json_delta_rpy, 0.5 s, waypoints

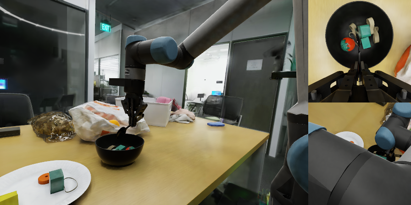R 501 109 132, -1 0 -100, 100 -5 -1, 3. Camera 95 492 276, 62 -77 -12, -77 -63 7

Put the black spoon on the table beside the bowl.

{"arm": {"position": {"x": 0.5, "y": -0.7, "z": 12.8}, "rotation": {"roll": 0.0, "pitch": -0.2, "yaw": 0.0}, "grip": 0.00}}
